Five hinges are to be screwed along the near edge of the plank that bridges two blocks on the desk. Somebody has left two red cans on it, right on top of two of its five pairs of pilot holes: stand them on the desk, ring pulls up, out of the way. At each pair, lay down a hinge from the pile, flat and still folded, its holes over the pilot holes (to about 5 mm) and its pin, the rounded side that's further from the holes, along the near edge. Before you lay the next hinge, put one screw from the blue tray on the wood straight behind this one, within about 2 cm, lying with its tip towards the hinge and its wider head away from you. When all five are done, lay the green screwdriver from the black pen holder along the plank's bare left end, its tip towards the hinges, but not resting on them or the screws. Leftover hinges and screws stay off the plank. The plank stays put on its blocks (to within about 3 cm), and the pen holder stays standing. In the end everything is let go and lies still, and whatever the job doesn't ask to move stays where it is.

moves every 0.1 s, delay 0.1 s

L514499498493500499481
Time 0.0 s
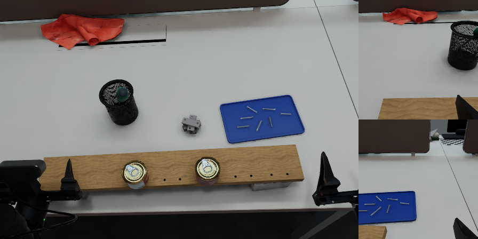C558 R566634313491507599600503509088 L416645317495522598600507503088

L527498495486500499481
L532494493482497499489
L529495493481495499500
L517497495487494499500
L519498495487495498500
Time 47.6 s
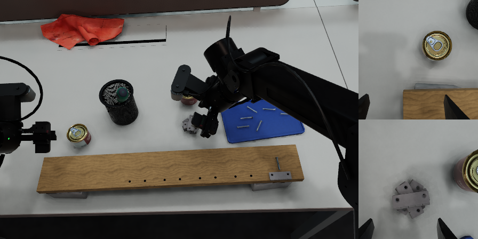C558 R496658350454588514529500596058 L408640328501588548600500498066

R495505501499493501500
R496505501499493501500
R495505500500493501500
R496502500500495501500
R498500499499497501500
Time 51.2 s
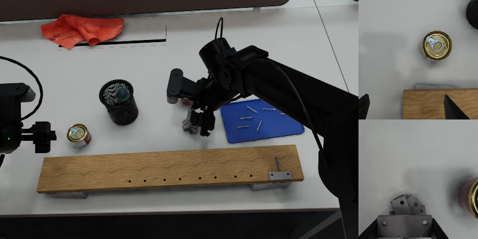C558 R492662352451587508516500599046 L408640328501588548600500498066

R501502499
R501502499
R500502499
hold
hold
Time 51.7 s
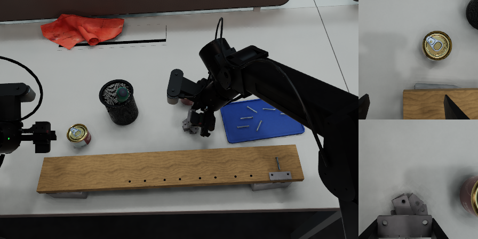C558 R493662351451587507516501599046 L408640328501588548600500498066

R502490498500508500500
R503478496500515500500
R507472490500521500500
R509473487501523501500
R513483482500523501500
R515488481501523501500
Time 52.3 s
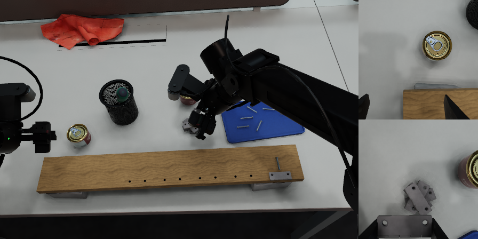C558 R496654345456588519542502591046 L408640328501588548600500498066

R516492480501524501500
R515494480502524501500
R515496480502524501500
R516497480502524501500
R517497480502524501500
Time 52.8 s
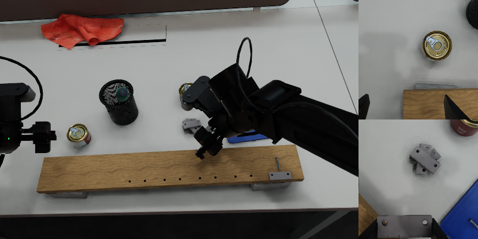C558 R504652333466588533570500571046 L408640328501588548600500498066

R517498480502524501500
R517498480502524501500
R517498480502524501500
R518498479501525501500
R519500478501525501500
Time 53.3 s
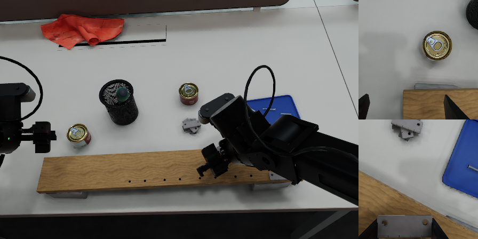C558 R511652321478588543590500544046 L408640328501588548600500498066

R519501479501523500500
R517500482501520500500
R514499486501517500500
R510500493501511500500
R509500495502509499500
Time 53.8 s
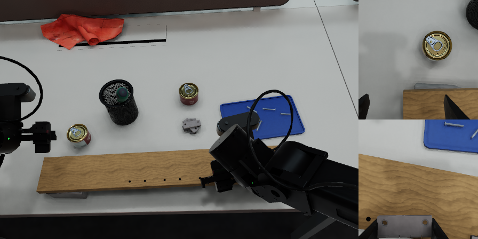C558 R516652313490588547598501520046 L408640328501588548600500498066

R509500495502509499500
R509499494502509499500
R509499495501508499500
R509500495502508499500
R509500496502508499500
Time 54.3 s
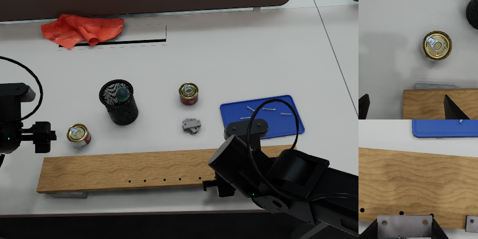C558 R518652309494588548600501510046 L408640328501588548600500498066

R508499496502507499500
R507499499502505499500
R506499501502503498500
R505499502502502498500
R504499502502502498500
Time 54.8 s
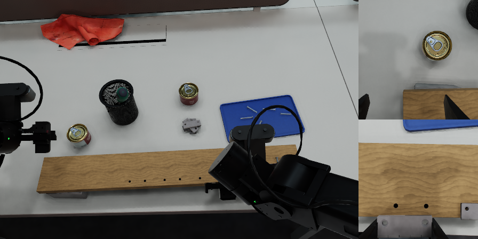C558 R520652308497588548600501505046 L408640328501588548600500498066

R503499502502502499500
R504499503
R503499502
R502499502
hold
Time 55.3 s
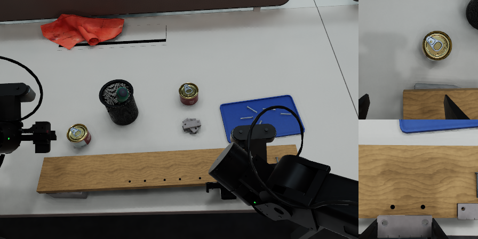C558 R520652308498587549600500503046 L408640328501588548600500498066

hold
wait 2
R499507502
R499515504
R498517504
R498515502
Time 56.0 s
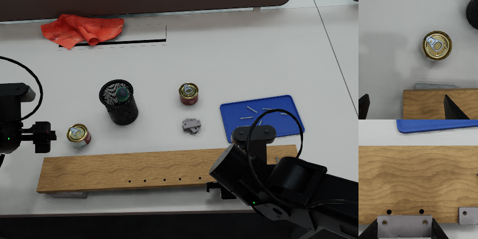C558 R521656309499587549600500502046 L408640328501588548600500498066

R497508501
R498504501
R499501501500499500514
R499501500500499500513
R499501499499499499509
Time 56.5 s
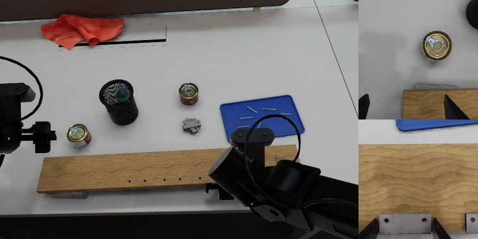C558 R520658310498587550600501502057 L408640328501588548600500498066

hold
hold
hold
R500488499
R500476499
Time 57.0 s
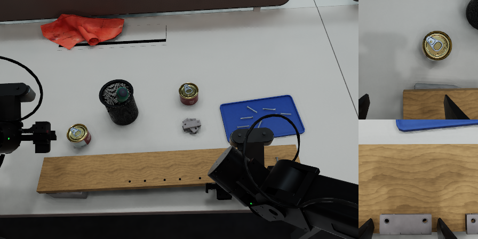C558 R520657310499587549600499502058 L408640328501588548600500498066

R500480499
R501492498
R501500498
hold
hold
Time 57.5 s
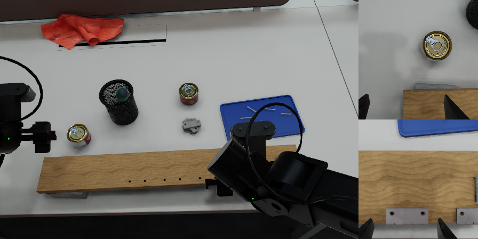C558 R520652310499587549600499503058 L408640328501588548600500498066

hold
R504495511498504502495
R509491522496508502495
R514495531495510502493
R515501532494510501493
R513505528494509501493
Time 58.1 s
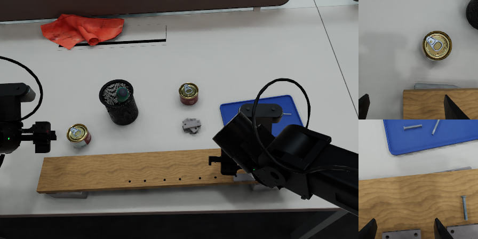C558 R524650320503590544599502490050 L408640328501588548600500498066

R513505529494509501493
R514506531494509501493
R515507534493510501493
R510505523495507501493
R510509522495508502493
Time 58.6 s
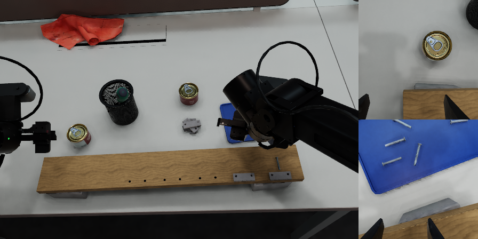C558 R530652335508593536597501474038 L408640328501588548600500498066

R511511524494509502493
R512513527494510502493
R511511522495509501493
R505507511497505501493
R503510505497504501493
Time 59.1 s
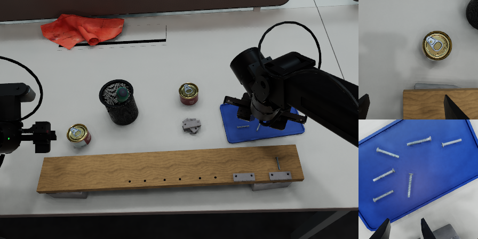C558 R534656346511595528593500463026 L408640328501588548600500498066

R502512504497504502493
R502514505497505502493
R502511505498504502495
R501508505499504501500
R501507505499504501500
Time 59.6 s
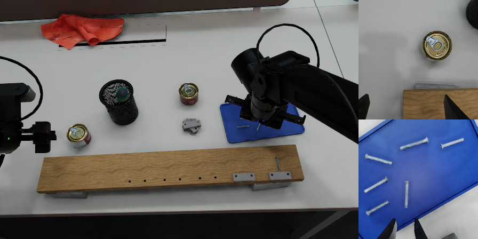C558 R535661347511596524591499458017 L408640328501588548600500498066

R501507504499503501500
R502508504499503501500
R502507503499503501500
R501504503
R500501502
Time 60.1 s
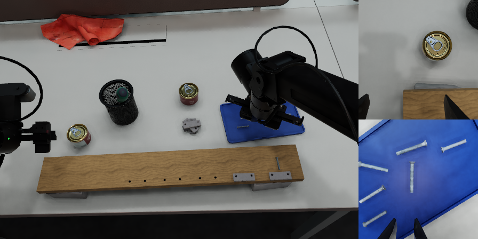C558 R536664348512597522589499455017 L408640328501588548600500498066

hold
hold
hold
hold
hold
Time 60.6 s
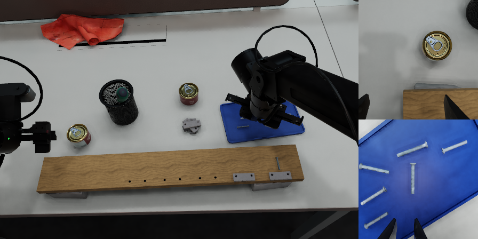C558 R536664349512597522589499454017 L408640328501588548600500498066

hold
R506504507
R511508514
R514514518
R514515517
R507510511
R501509506
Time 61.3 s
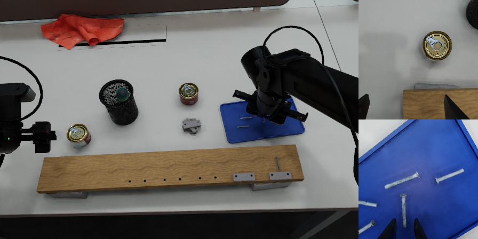C558 R541670355512597521588499453017 L408640328501588548600500498066

R499511503
R499509501501499500495
R500505500500499500495
R501503500500499500494
R501503499500500499495
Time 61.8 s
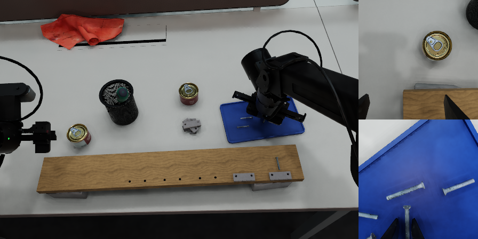C558 R541672356511597523588501453011 L408640328501588548600500498066

R501503498500500499495
R501503498499499499495
R501502498
R501502497
R501502497
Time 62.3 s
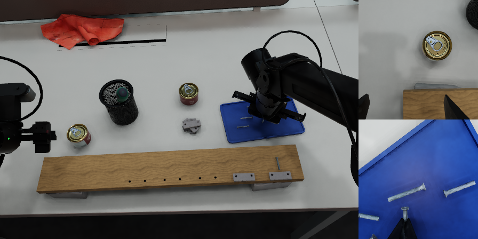C558 R541672356511597523589501454003 L408640328501588548600500498066

R501502498
R501489498499500500506
R501477497
R500479500
R498483505503500501500
R498490505503500501500
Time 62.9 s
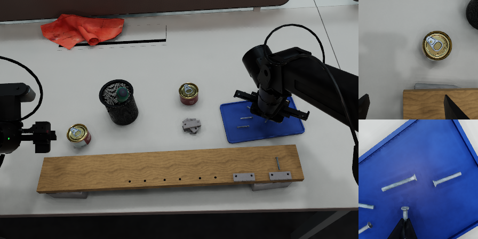C558 R542669354512597519589498454003 L408640328501588548600500498066

R498491505503500501500
R498491506504500501500
R498491506504500501500
R498492506503500501500
R498495504
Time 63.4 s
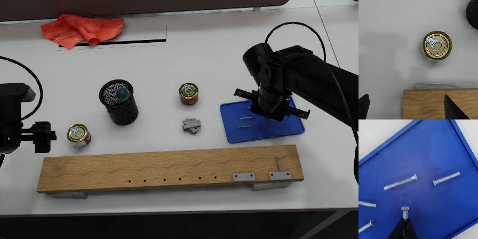C558 R541667355512597521589499454003 L408640328501588548600500498066

R499498502
hold
hold
R499488499501497500500
R498476497501494500500
R493467488500490500500
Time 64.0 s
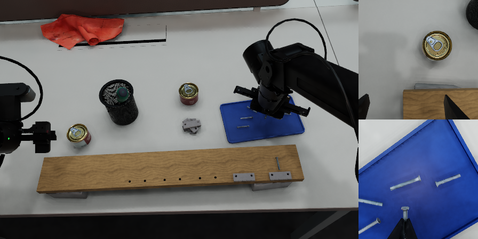C558 R541663355511597523590500456003 L408640328501588548600500498066

R488466480499487500500
R483477471498487500500
R481486467498488500500
R482494467498489500500
R482497468498489500500
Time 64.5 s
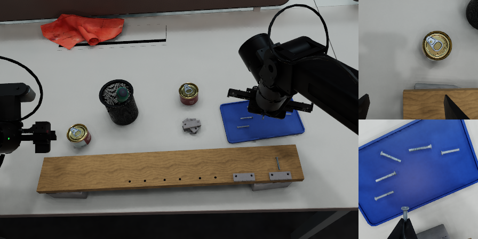C558 R534651344506597525597501474003 L408640328501588548600500498066

R482500468499489500500
R480502467499489500500
R479502468499489500500
R479503468499489500500
R482504471500490500500
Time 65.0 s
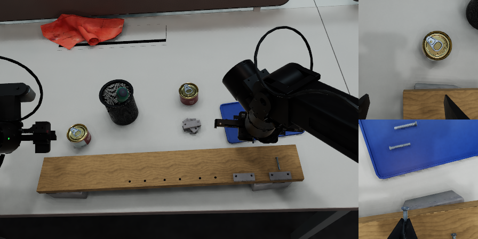C558 R525651328502597525600500492003 L408640328501588548600500498066

R484509474500491500500
R486513478500492500500
R490511486499495500500
R496513495
R499516500
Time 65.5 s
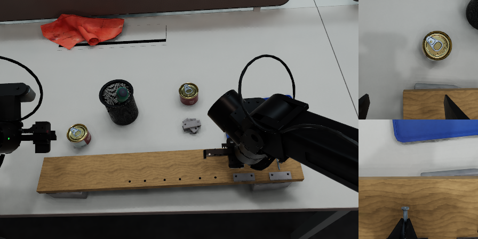C558 R520655319499597525600500503003 L408640328501588548600500498066

R500514500
R499508501
R500504500
R500504499
R500504499
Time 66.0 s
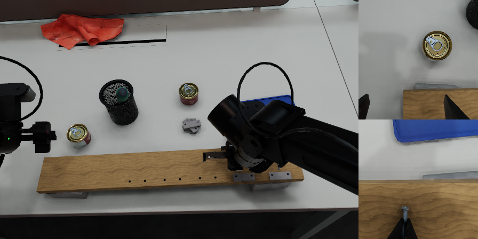C558 R520657319499597526600500503003 L408640328501588548600500498066

R500504499499500500518
R500503499499500500518
R500502500500500500512
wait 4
R500488500
R501475500
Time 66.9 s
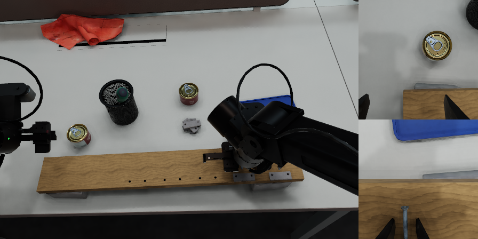C558 R520658319499597525600500503020 L408640328501588548600500498066

R501478500
R502489498
R502498497
R502498498
R501498498
